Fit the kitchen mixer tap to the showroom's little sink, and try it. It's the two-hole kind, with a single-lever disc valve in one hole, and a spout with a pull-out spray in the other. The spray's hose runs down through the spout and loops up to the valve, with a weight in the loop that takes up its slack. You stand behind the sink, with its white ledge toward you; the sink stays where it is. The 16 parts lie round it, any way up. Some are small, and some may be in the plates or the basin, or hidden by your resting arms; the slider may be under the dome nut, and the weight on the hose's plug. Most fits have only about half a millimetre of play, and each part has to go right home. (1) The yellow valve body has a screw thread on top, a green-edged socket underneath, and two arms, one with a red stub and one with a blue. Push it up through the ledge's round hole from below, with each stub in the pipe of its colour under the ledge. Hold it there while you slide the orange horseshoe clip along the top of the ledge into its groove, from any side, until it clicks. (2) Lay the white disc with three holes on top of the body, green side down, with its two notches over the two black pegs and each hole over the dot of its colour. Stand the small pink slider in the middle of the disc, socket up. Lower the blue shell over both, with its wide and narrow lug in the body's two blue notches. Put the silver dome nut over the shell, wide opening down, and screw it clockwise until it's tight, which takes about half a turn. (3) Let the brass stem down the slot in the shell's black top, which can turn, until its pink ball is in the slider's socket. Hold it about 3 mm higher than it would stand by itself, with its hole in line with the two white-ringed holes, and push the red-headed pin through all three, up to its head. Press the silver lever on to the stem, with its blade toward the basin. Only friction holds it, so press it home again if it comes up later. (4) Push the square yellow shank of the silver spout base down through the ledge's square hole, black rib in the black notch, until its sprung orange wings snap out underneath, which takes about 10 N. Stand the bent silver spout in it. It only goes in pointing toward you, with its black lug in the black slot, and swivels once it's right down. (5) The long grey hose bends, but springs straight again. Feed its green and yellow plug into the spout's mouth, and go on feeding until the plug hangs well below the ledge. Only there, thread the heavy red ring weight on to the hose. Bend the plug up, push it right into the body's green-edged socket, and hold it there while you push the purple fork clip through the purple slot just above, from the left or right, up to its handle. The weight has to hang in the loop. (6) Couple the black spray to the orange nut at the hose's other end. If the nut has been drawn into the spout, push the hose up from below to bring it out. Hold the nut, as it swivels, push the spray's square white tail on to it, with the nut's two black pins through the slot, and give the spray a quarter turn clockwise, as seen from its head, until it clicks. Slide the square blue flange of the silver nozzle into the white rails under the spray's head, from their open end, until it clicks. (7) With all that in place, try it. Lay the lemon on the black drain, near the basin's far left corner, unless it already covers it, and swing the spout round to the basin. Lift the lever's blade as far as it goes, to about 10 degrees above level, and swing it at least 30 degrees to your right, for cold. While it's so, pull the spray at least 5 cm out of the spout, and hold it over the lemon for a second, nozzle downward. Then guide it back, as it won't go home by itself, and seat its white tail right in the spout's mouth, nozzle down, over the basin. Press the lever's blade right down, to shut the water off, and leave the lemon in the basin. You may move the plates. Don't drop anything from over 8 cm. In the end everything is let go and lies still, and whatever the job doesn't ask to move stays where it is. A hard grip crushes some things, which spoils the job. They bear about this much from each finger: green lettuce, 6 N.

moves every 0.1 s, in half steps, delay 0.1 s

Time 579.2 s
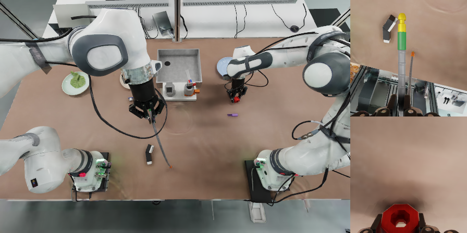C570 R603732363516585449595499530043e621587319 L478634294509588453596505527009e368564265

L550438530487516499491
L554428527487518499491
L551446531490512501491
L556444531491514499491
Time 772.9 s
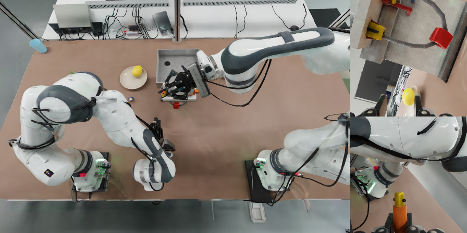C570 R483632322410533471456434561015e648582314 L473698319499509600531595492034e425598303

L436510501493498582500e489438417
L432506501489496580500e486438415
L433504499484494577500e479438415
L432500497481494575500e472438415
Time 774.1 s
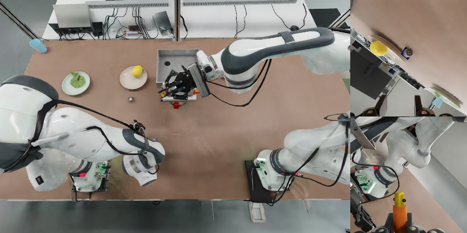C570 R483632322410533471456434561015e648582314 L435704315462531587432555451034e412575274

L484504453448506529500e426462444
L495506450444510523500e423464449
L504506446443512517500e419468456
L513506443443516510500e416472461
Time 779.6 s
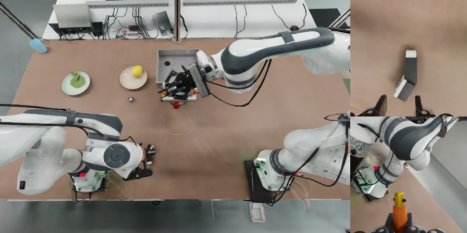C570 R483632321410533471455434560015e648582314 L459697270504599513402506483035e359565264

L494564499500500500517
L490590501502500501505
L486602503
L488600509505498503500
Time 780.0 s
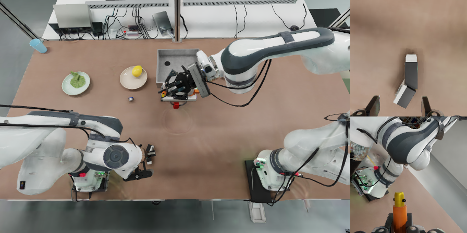C570 R483632321410533471455434560015e648582314 L459702269506599512402508484052e363565264

L489588510505496503500
L493576508505496503500
L492564505
L493548503
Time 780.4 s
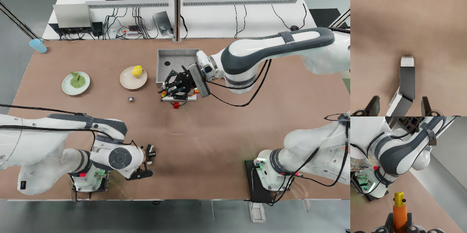C570 R483632321410533471455434560015e648582314 L458712270505599513402508483052e373564264

L493542503
L495536504
L496536502
L495538501
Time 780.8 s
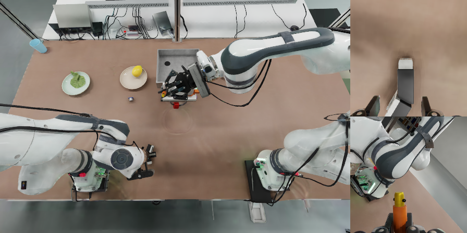C570 R483632321410533471455434560015e648582314 L457716270505599514402507483052e379564264

L493540500
L494542499
L494536499
L494530499
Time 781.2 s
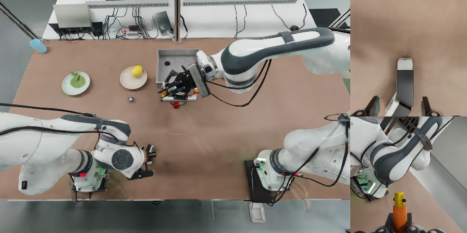C570 R483632321410533471455434560015e648582313 L457718270505599514402508483052e381564264

L496524500
L498522499
L498520499
L498520499
L498520499
L498520499
L498520499
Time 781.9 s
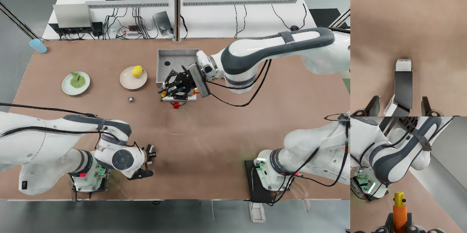C570 R483632321410533471455434560015e648582313 L457719270505599514402507483052e383564264

L498518499
L498514499
L502508501
L503502502
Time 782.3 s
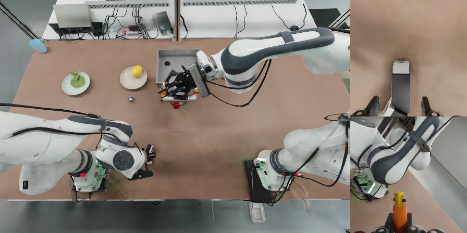C570 R483632321410533471455434560015e648582313 L456722270504599514402507483052e385565264

hold
hold
hold
hold
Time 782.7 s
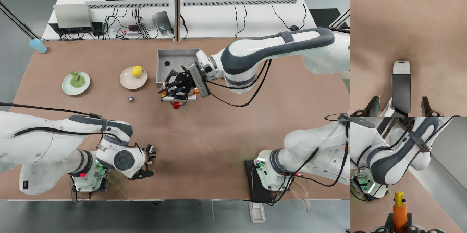C570 R483632321410533471455434560015e648582313 L457722270504599514402507482052e386565264

hold
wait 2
L500510500
L501522503
L501532503
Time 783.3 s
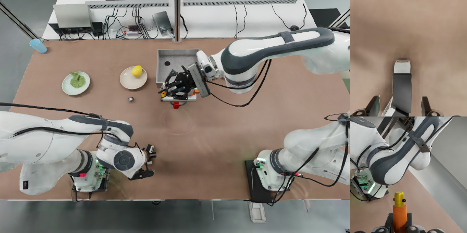C570 R483632321410533470455434560015e648582313 L457722270505599515402507483052e387565264

L503540502500500500500
L503540502
L505536503
L505524503
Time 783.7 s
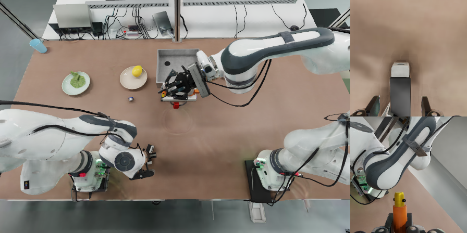C570 R483632321410533470455434560015e648582313 L457726270505599516402508483052e392566265

L504520505
L505518508
L502516508
L502516508
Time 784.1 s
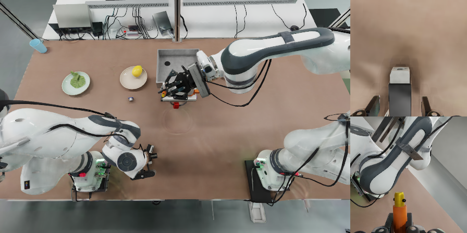C570 R483632321410533470455434560015e648582313 L457730270505599516402507483052e398568266

L503516507
L503512507
L501508505
L502504504
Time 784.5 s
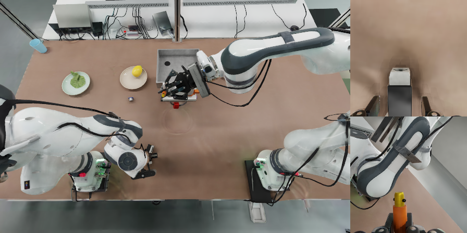C570 R483632321410533470455434560015e648582313 L457732271504599515402507483052e400569267

L502500504
L502500504
hold
hold
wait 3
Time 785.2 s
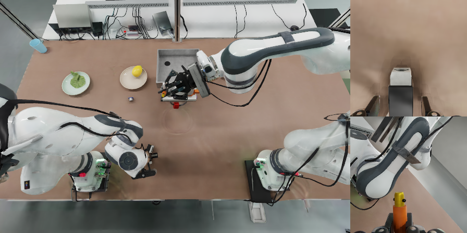C570 R483632321410533470455434560015e648582313 L457732271504599515402507483052e401569267

hold
hold
L498500496
hold
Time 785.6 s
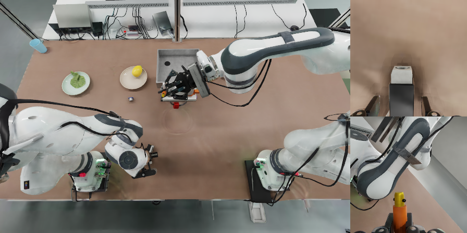C570 R483632321410533470455434561015e648582313 L458732271505599515402507482052e401569267

hold
hold
hold
L497500501500502500460
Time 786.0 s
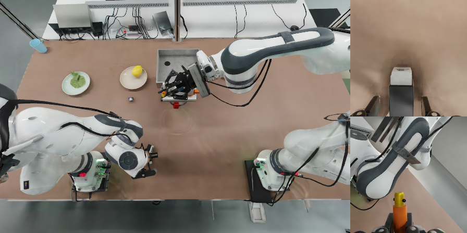C570 R483632321410533470455434561015e648582313 L458732271505599515402507483052e401569267

L497500501500502500460
L497500501500500500460
L498500499500500500465
L498498499500500500472
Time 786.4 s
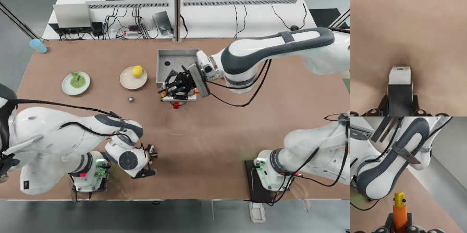C570 R483632321410533470455434561015e648582313 L458732271505599515402507483028e401569267

L498500499500500500472
L498500499500500500472
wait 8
L500478500
L500456500
L512410500499492497490
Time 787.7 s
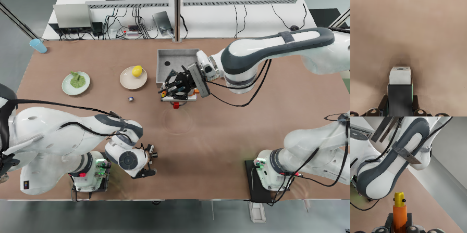C570 R483632321410533470455434561015e648582313 L458732271505599515402507483028e400569267

L520366502499486497490
L527344502496474495490
L532340498492464493490
L524356487484460495490
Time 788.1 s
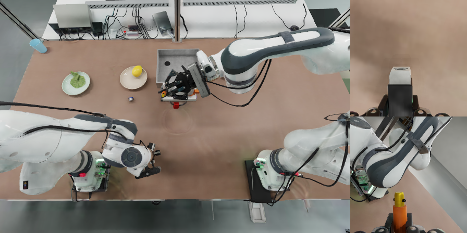C570 R483632321410533470455434561015e648582313 L463719272504599513404507472028e388566264

L517378480479458499490
L507398474473458502490
L501410471469458505490
L496418467467458508490
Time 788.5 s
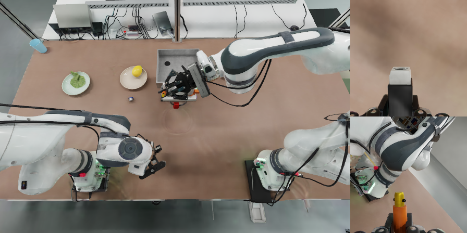C570 R483632321410533470455434561015e648582313 L467702270503600505414505450028e373564263

L494420464465458507490
L490422462464458509490
L490422459464458509490
L488422458463458508490
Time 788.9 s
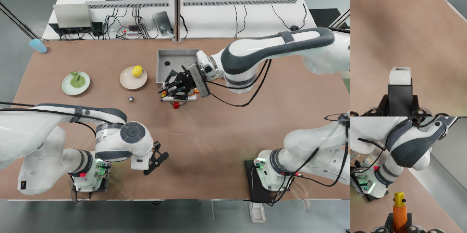C570 R483632321410533470455434561015e648582313 L466694267499600490427492432028e367564264

L490422459462458510490
L489422461462458510490
L490422462462458510490
L493422465463458508490
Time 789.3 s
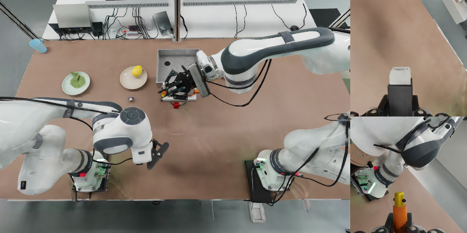C570 R483632321410533470455434561015e648582313 L465686263497596474445477420028e363564266

L496422467463458508490
L498420473463456508490
L500420477463456508490
L502420480463456508490
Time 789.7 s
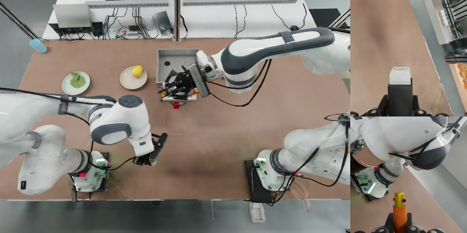C570 R483632321410533470455434561015e648582313 L464680261499592460463463415028e361565267

L505418484464456506490
L508418486464456506490
L512416488465454504490
L514416492465454504490
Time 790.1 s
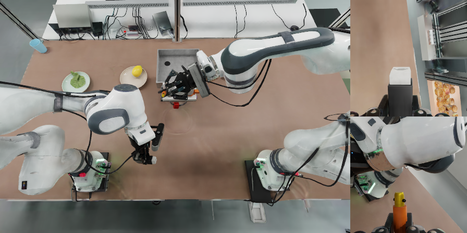C570 R483632321410533470455434561015e648582313 L466673260505584446489447416028e357565267

L516414496464454502490
L520412498464454502490
L521412501465454500490
L521412503463456499490
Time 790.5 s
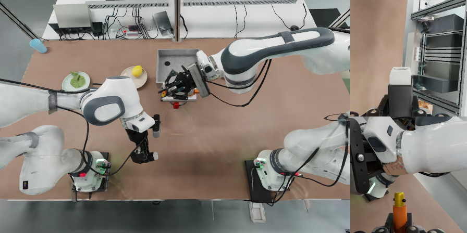C570 R483632321410533470455434561015e648582313 L469665262516576437512435425028e354566267

L523410504464456497490
L524410510464454497490
L526410511465454496490
L526410515465454493490
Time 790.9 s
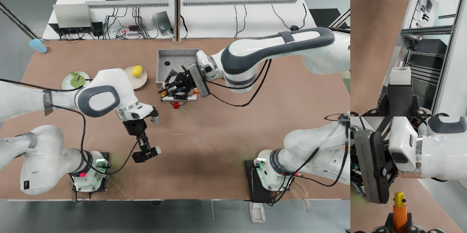C570 R483632321410533470455434561015e648582313 L473657265530567432530426440028e351567267

L526410518466452491490
L526412523467452489490
L526414527468452490490
L523412528468452488490
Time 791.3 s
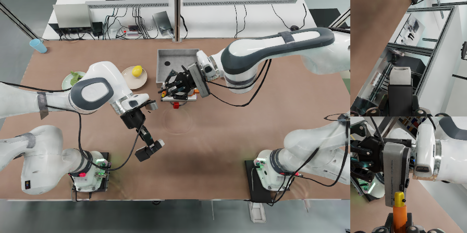C570 R483632321410533470455434561015e648582313 L478648270546556431542418461028e347568266

L523410532468452488490
L519408535467452485490
L515408537467452485490
L511408539467452485490
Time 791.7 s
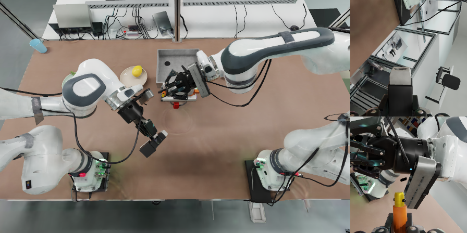C570 R483632321410533470455434561015e648582313 L483640276562545437548413485028e342570264

L509406540468454483490
L504406540466454482490
L501406540467456480490
L494408541467456480490
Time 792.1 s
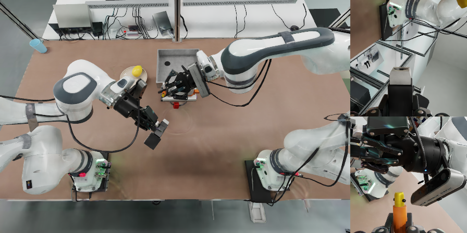C570 R483632321410533470455434561015e648582313 L487630284578533447545411511028e336573262

L490410540467456480490
L487428525477470484490
L484446507487482487490
L486460496495490490490
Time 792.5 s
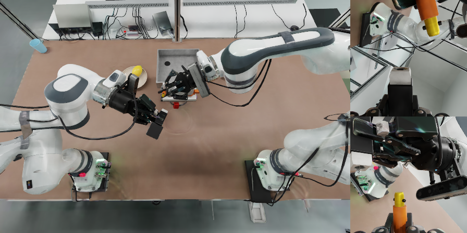C570 R483632321410533470455434561015e648582313 L487623291588522458537412531028e331575261

L489466496499494490490
L490468494501494491490
L491466495501496491490
L491466495501496491490
L492466493501496491490
L491466495501496491490
L491466495501496491490
L492466493501496491490
L492466493501496491490
L492466493501496491490
L491466495501496491490
L491466495501496491490
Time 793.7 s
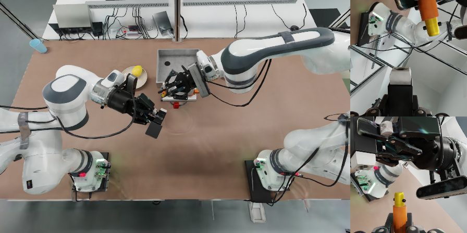C570 R483632321410533470455434561015e648582313 L487622291589521459536413534028e330576260

L491470495501496491490
L491474495501496491490
L492478493500496493490
L492480493501498494490
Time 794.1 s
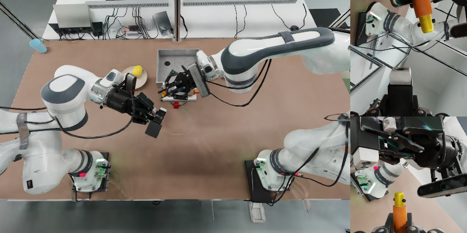C570 R483632321410533470455434561015e648582313 L487620291589520460535413535028e329576259

L491480495502498492490
L491478495502498492490
L491478495502498492490
L491478495502498492490
L491478495502498492490
L491480495502498492490
L493482496503498495490
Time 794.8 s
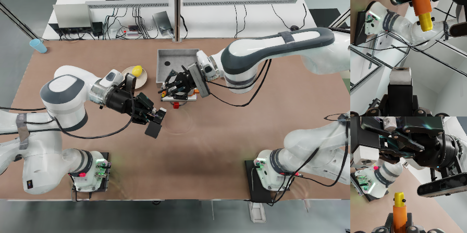C570 R483632321410533470455434561015e648582313 L487620291590519460534413535028e329577259

L493488496
L497492498
L495480516490488494490
L495468532478476489490
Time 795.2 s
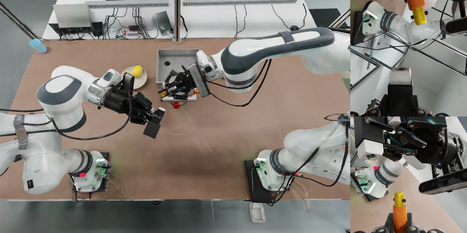C570 R483632321410533470455434561015e648582313 L486618291590518461532412535028e327578258

L491468542476474490490
L489474538479478492490
L489482526485484493490
L493488524489488496490
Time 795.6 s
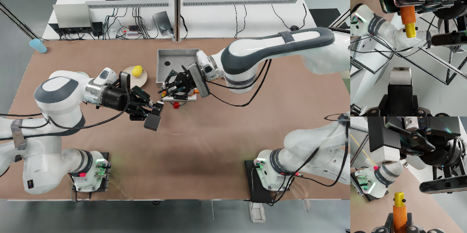C570 R483632321410533470455434561015e648582313 L485614296595510470524416548028e326579257

L497494521492492498490
L498496522493494496490
L499496518495496497490
L500498519495496497490
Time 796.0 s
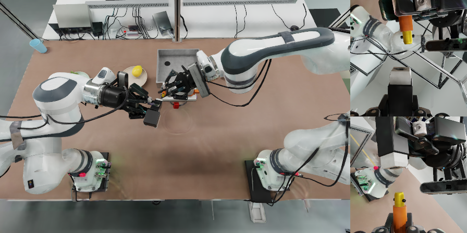C570 R483632321410533470455434561015e648582313 L485614299596508474521417552028e325579256

L501500522497496498490
L502502520
L503502518
L505504519497496498490
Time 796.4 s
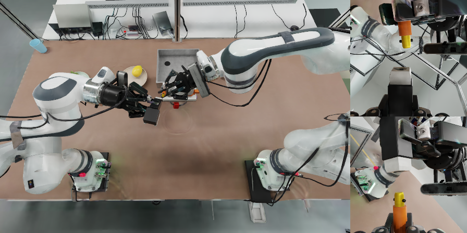C570 R483632321410533470455434561015e648582313 L484614300597507475520418554028e325580256

L504504516
L505504515
L506504513
L506502513
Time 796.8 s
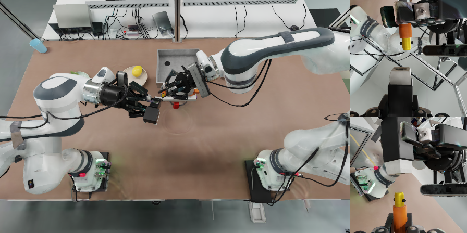C570 R483632321410533470455434561015e648582313 L484614301597506476519419556028e325580256

L506502513
L506502513
L506502513
L506502513
L505502510
L507502509
L509502505
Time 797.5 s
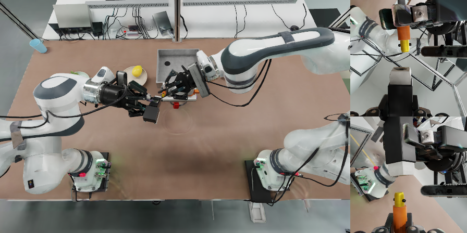C570 R483632321410533470455434561015e648582313 L484614302597505477518419556028e325580256

L509502505
L507504504
L507504504
L508504502
L508504502
L508504502
L508504502
L508504502
L508502502
L508500502
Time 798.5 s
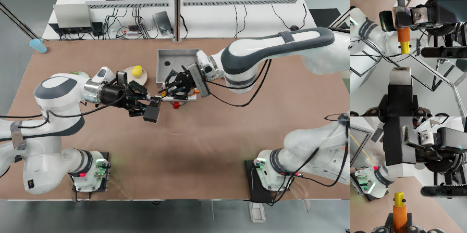C570 R483632321410533470455434561015e648582313 L484615302597505477518419556028e325579257

L506496501
L506494501
L506492501
L504492500
L508492502
L510490503498500499490
L515490509496496500490
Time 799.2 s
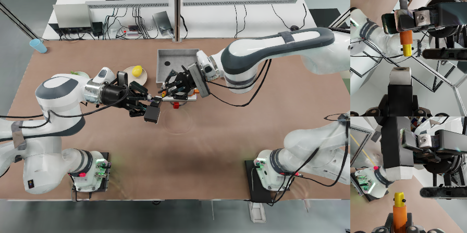C570 R483632321410533470455434561015e648582313 L484615303597506477518419556028e326579257

L520490510495494501490
L518492509495496501490
L522494506496496502490
L525494505495496504490
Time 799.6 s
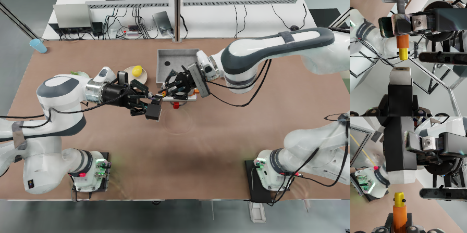C570 R483632321410533470455434561015e648582313 L485615304598504479516421559028e327578257

L524494503496496502490
L523492500496496502490
L520492498
L515494498
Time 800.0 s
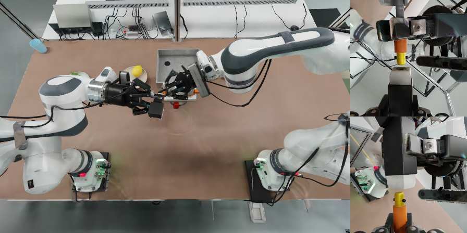C570 R483632321410533470455434561015e648582313 L487615306598504482515423562028e328577258

L514492497
L512492496
L510492495
L510494495
